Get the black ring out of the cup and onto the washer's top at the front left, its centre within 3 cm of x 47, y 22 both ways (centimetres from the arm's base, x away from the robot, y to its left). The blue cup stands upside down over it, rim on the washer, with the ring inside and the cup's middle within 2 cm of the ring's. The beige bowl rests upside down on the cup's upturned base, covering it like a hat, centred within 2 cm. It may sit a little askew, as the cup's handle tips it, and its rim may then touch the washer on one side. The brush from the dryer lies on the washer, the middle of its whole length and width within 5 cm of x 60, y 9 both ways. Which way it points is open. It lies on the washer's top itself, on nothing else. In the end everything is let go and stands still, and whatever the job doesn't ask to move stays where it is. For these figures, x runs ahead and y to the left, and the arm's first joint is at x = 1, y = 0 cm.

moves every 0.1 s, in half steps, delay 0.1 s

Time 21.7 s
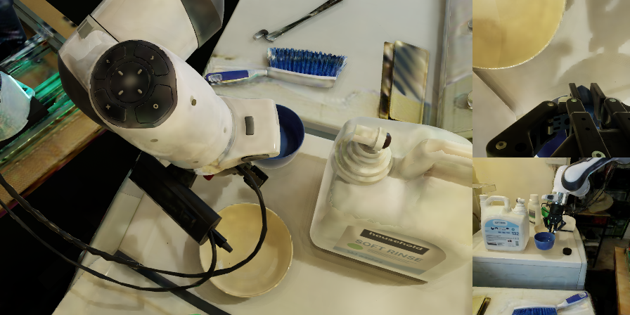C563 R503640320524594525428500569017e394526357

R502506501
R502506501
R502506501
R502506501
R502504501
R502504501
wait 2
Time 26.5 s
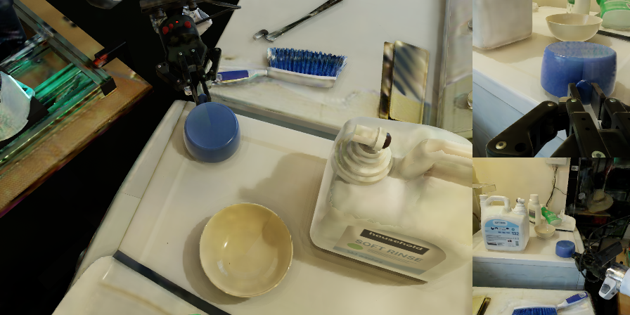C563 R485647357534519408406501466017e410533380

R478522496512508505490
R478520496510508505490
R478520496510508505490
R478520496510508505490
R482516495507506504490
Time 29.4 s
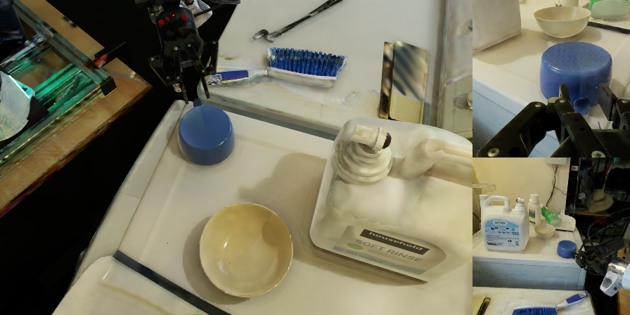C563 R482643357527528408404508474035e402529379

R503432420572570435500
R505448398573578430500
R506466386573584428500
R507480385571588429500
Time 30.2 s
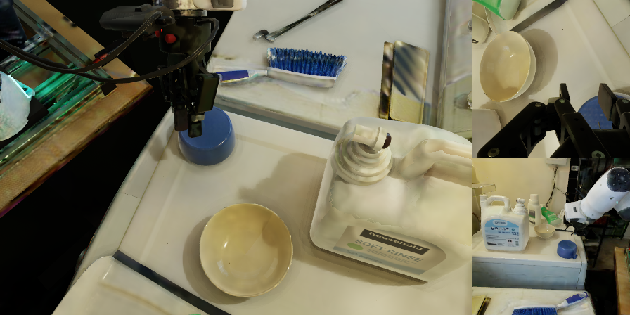C563 R481629325496579439450551569035e379520374

R522506385558604441500
R524510384557606446500
R528518385557608452500
R534528383558610456500
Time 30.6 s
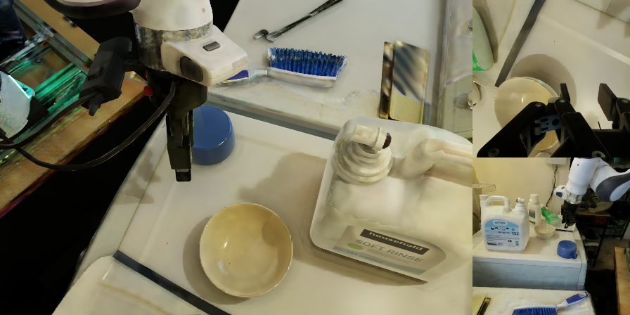C563 R480628308497594467507533594035e379520368

R537536380557612460500
R539540378558612462500
R539540378557608466500
R539538380555606467500
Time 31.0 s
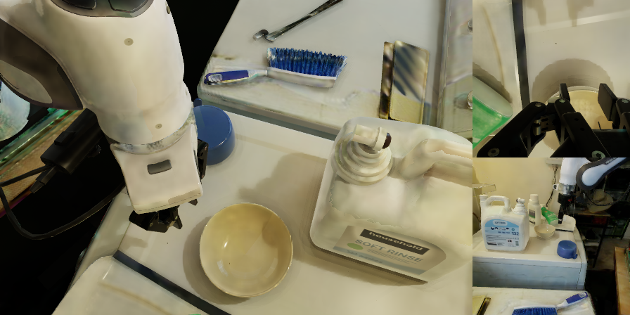C563 R481630294505600492554504584035e384522361

R535532402546586474500
R533528421539566482500
R528520454524542491500
R527516477516524497500
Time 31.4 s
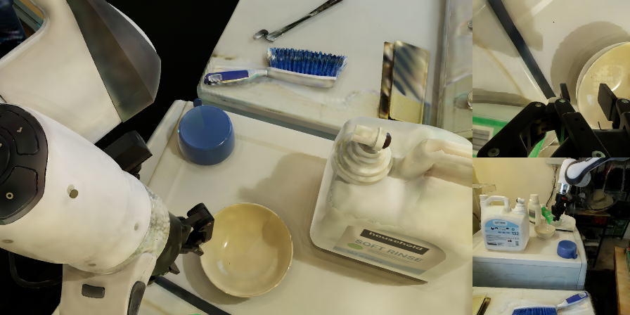C563 R483633279521598508583478552035e389525352

R522512491513514500500
R518510497511508501500
R516510497509506502500
R514512498509506502500
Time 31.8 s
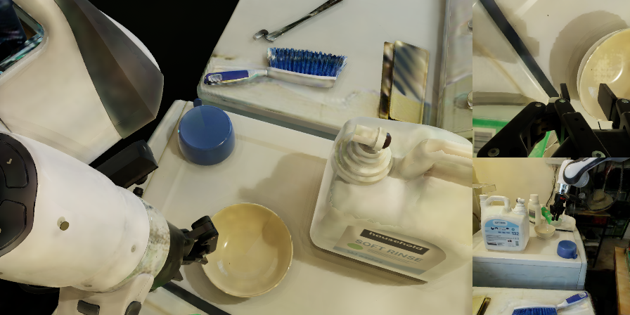C563 R484633278521597509584477549035e391526351

R511512497507504502500
R509510495
R505506494
R501502496
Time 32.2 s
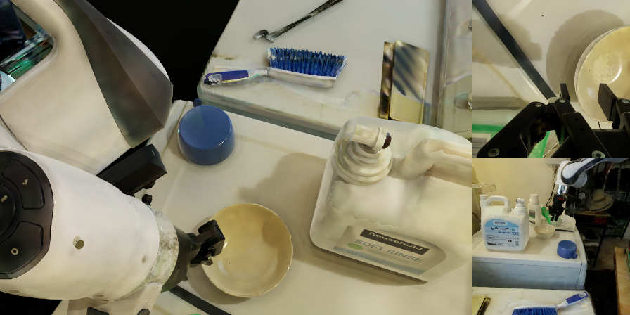C563 R486635278521597512585476546035e392528349

hold
R496496499
R494496502
R494496502
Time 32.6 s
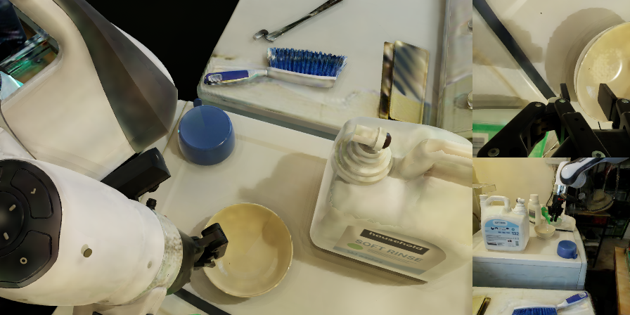C563 R486635277521597512586476546035e393528348

R494498502
R494498502
R495498504
R495498504
R495498504
R495498504
R495498504
R497498503
R497500503
R497502503
R496502501
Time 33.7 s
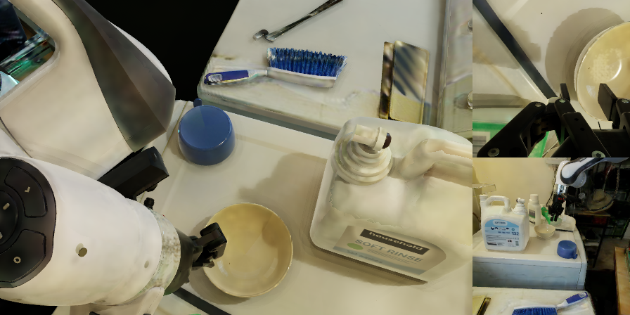C563 R486635278521597512586476546035e393528349

hold
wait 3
R504512501
R507524502
R512544505
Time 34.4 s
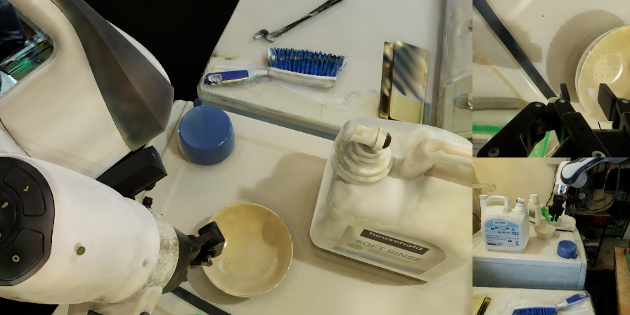C563 R486635278520597512586476546035e393528349

R521562506
R526562505
R528558504
R527540500
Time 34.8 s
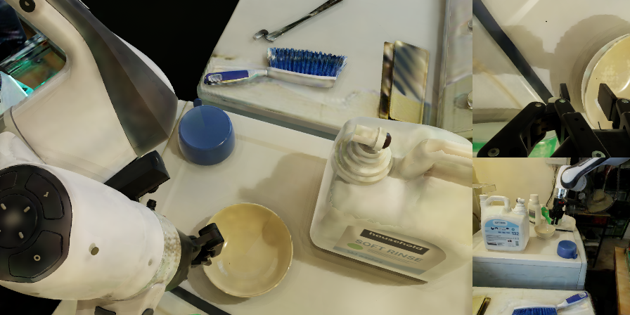C563 R485642280519597512586477546035e394528348

R524524497
R522514496
R522508496
R520508496499500496464
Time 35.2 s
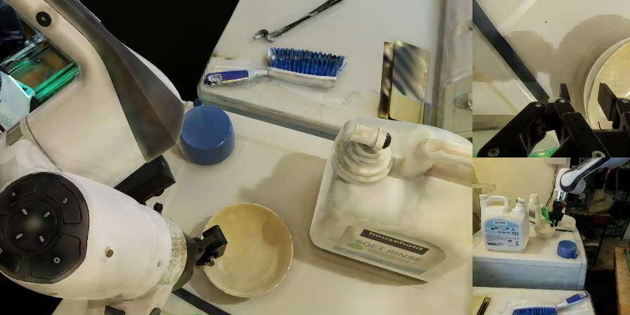C563 R486644280519597512586477546035e395529347

R518510497499500496464
R514508498499500498467
R510506497499500498476
R505502496500500500486
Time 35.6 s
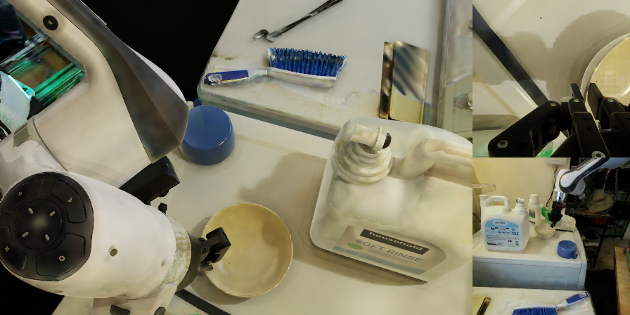C563 R488645280521597511586476546005e396530347

R503500497500500500494
R501500498500500500495
R501500498500500500495
hold
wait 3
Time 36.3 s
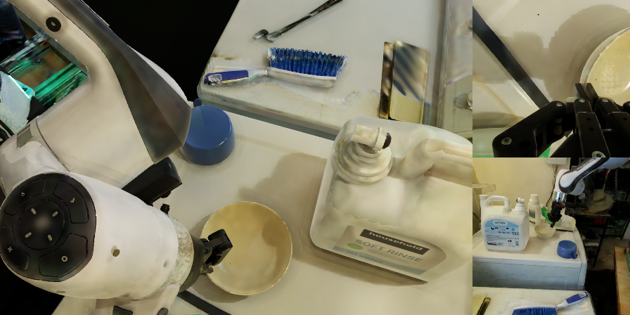C563 R489645279522597511586476546004e396530347

R498492501
R498482501
R498462501
R496442501
R494436502
R489436505
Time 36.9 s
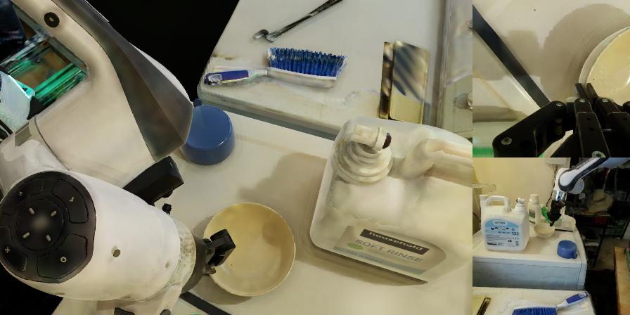C563 R490642279522597511585475546004e396530347

R485448505
R481462506
R481474506
R481480506
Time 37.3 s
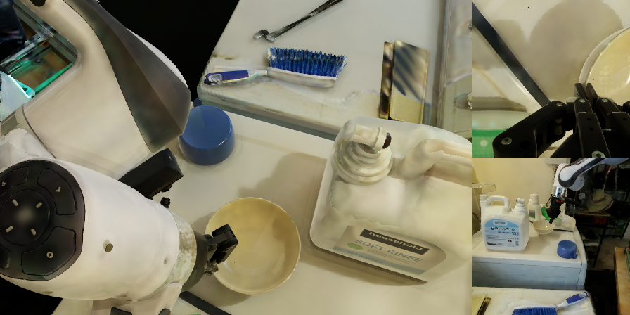C563 R491638279523597511585474547004e395529348

R481480506
R481480506
R482482503
R484486503
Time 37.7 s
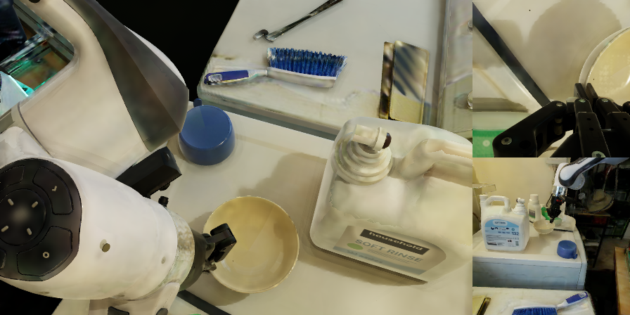C563 R490636279522597512585475546004e394529348

R489492503
R493500504
R495506504
R497508503
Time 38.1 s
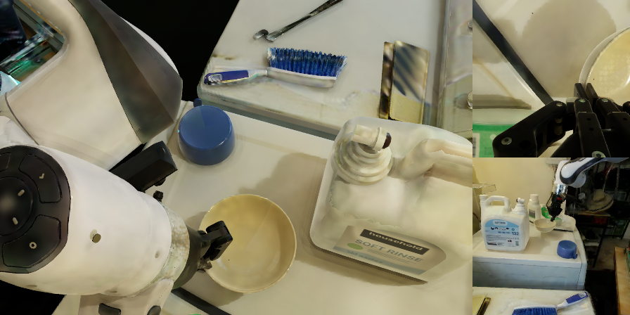C563 R489634279521597511586476546004e393528349

R499506502
hold
hold
R503498497
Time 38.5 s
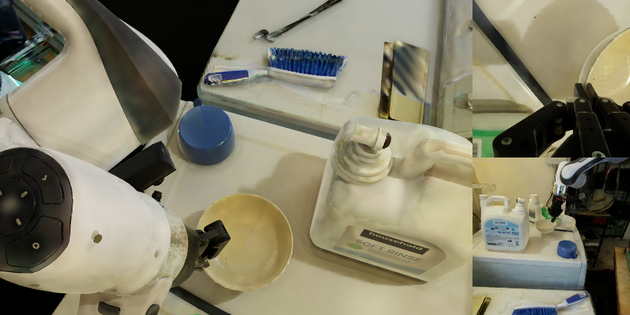C563 R488635280521597512586476546004e393528349

R503498497
R503498497
R503500497
hold
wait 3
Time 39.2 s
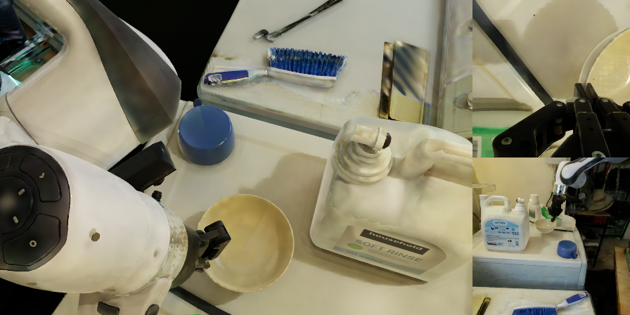C563 R488635279521597511586476546004e393528349

hold
R495492506494498508495
R491482511486496517495
R478458525471494536495
R466436541459492552495
R459418558450492563495
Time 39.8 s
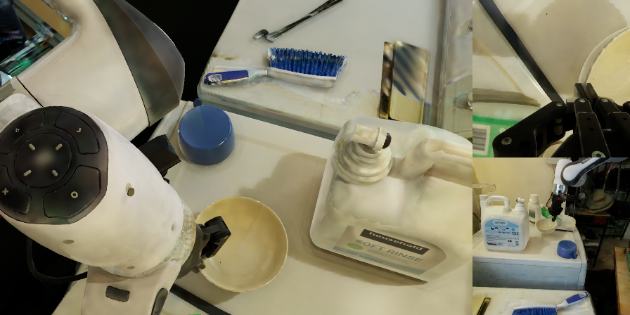C563 R485632280507600499586495551004e392527352

R459408564443492569495
R464410567440492572495
R468416568436494573495
R480430573437494575495
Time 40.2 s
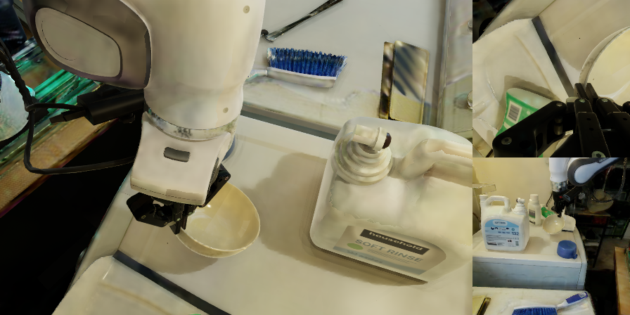C563 R479621291476593472577535553004e392525360

R490440578435494576495
R505454586435494576495
R517466593435494576495
R526486603436494578495
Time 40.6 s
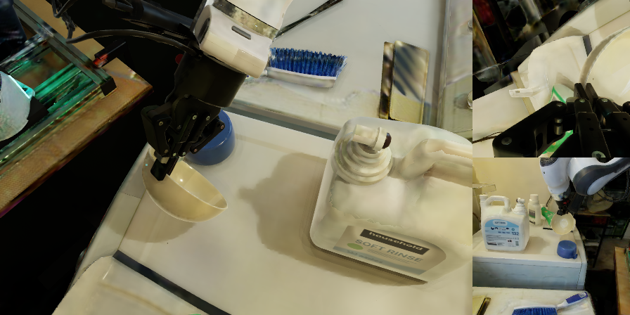C563 R475610307447559439549580535004e402529366

R533498609434494578495
R539518618434496578495
R542534625433496576495
R543548615444500565495
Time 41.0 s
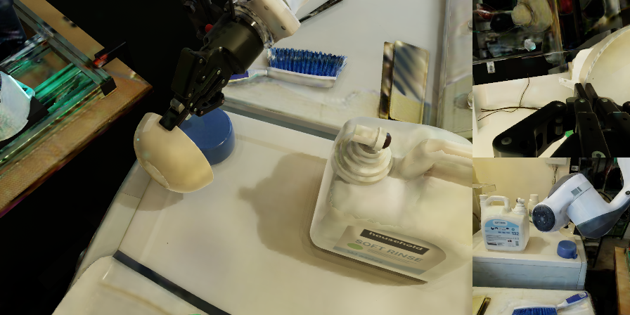C563 R477610324439512422511599507004e420542374

R543558602453502552495
R536558571468506533495
R530552545479508519495
R521534523488512508495
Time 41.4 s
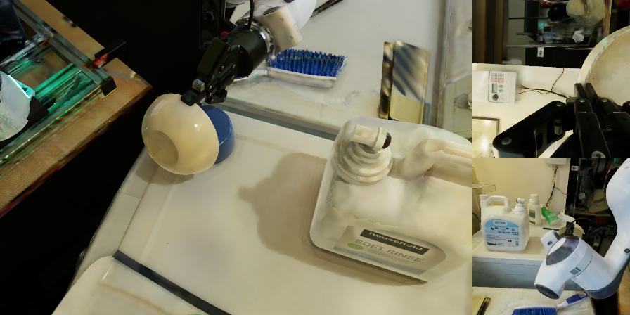C563 R482621337443484419490599488004e434558381

R514518512492512502495
R519518523496510499495
R528526538498508499495
R534540552500508500495
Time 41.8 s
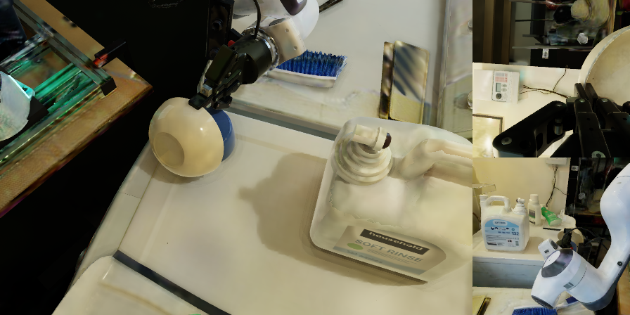C563 R484623338441483421490599486004e437565383

R541554559502508499495
R541568561504508501495
R544578558508508500495
R543588554510506499494
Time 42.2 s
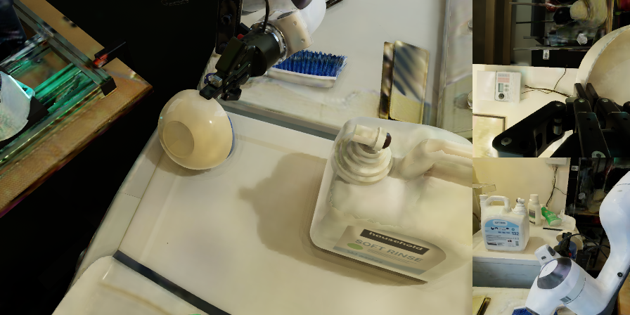C563 R488626345441483421491598485006e440572387

R541594548511506497494
R532594536519506492493
R524592526523508487492
R513584515529508485514
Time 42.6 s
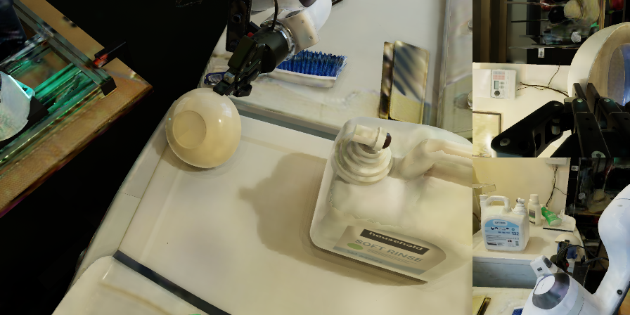C563 R492632350441485421493599487008e441580390

R509580508534508481509
R501576504532508482522
R492554502525508484514
R489532503517508489512
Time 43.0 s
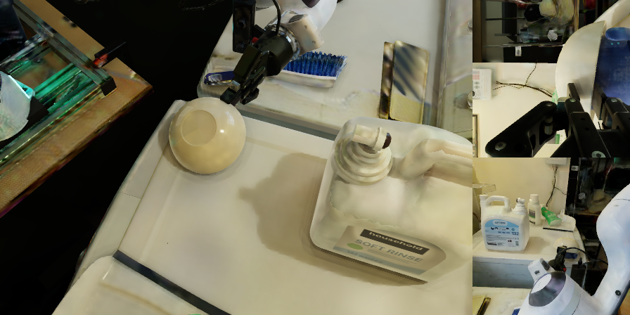C563 R495642351441499419500600499023e442581389

R487518506513508494500
R485510506508508498500
R485508506506506500500
R485510506506506500500
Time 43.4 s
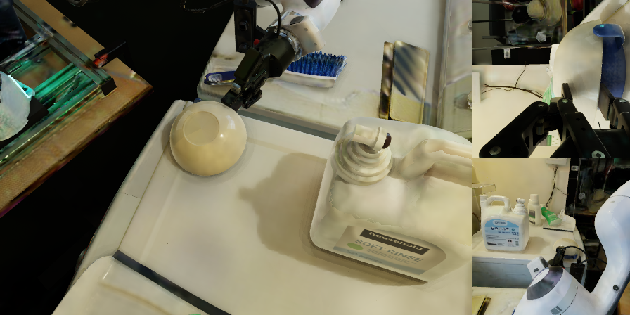C563 R495643350440505420504600503031e442580388

R485510506506506500500
R487508506504506501500
R490504503
R494500500
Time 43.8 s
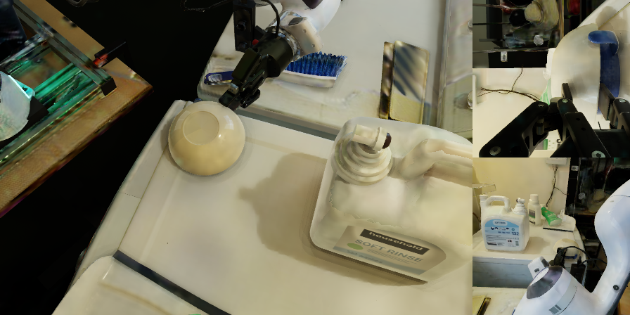C563 R494645351438506421504600505031e442580388

hold
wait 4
R504498507500498500500
R510498514
R524498530515494494500
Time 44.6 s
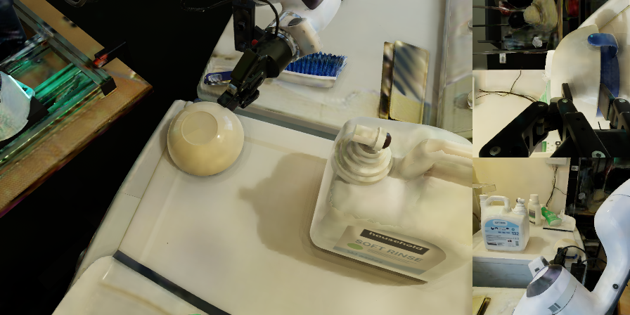C563 R493645352438507422504600506031e442579387

R538496545530488489500
R548498563554480480500
R551498574576472473500
R545506581590468471500
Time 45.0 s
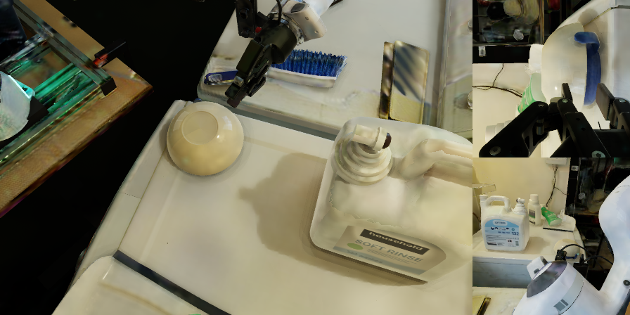C563 R498647359444524421510597522031e440574387

R535510583593464470500
R525520582593462470511
R518530582591460471511
R513542580591458471509
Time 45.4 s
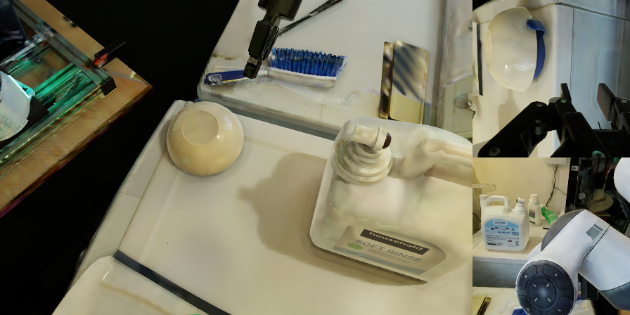C563 R508650377467573441520567571042e429552378

R513550578591458469500
R512558567587458470500
R514564561583460469500
R511556543565466474500
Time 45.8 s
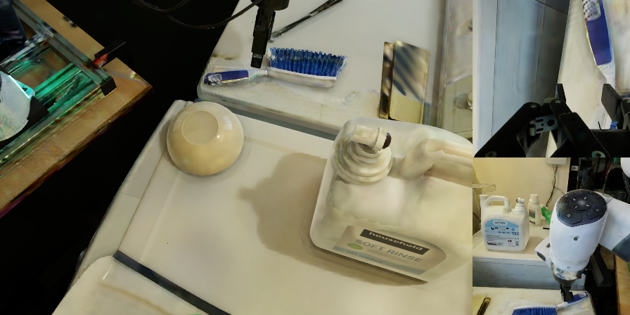C563 R511658391490597479513522597042e419540368

R509546531551472481500
R507526517530480487500
R509508510515484494500
R510498505505488496500
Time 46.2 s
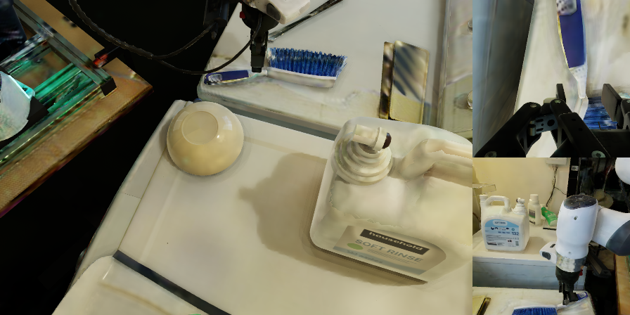C563 R511664394499600499507501600042e415537362

R511494503503490497500
R513494500501490498500
R513494496501490498500
R511496495501492498500
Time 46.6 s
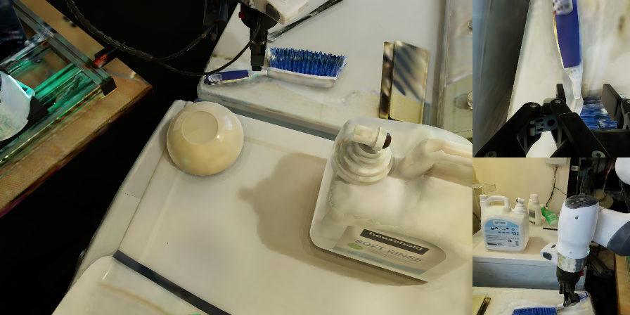C563 R511664396499600500504500600042e415537362

R509498495
R507500496
R505500496
R504500499
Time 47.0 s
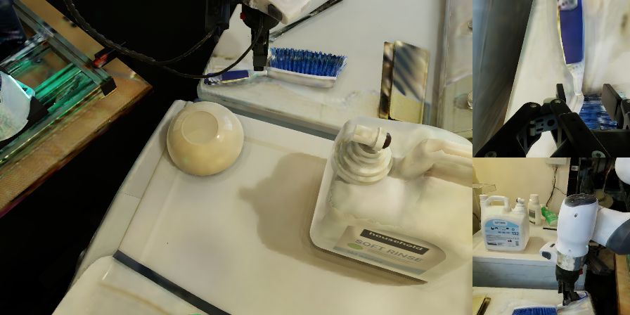C563 R512663395500600500502500600042e415537362

hold
hold
hold
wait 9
R501510502
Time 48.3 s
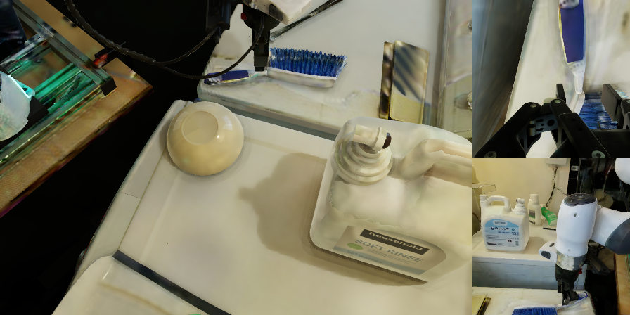C563 R512663395500600500502500600042e415537362

R501520502
R502540501500502500500
R503560503
R505568503500504500500
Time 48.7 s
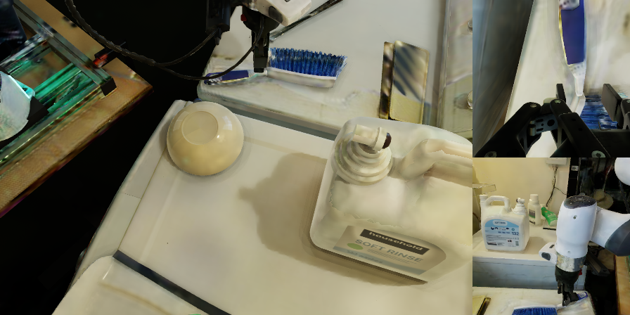C563 R512665395500600500502500600042e416538362

R505572503
R507556502
R509540502
R511524501
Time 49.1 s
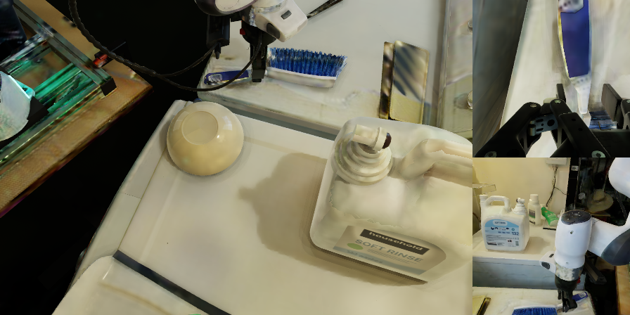C563 R511674395498600501503499600042e420541362

R512512498
R512508498497502497460
R510506499497502497460
R508508498497502497460
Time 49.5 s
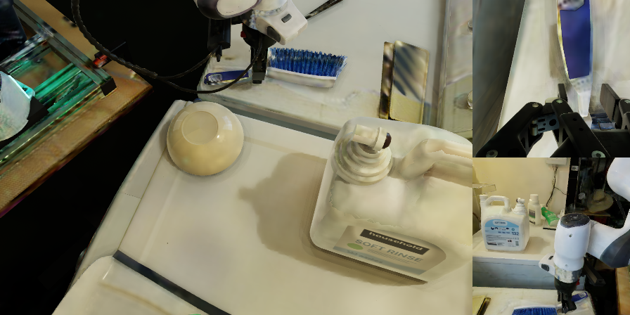C563 R512675395499600501503499600030e421542361

R508508498497502497469
R506508500498502499479
R504508501499502498480
R502508501500502500480
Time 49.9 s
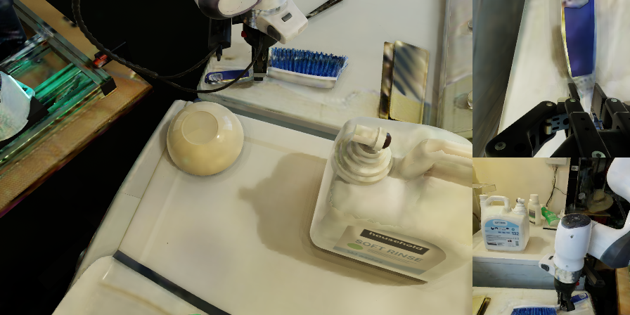C563 R513675395500600500504500600019e421542362

R500508500500500500480
R498506501
R498506501
R498506501
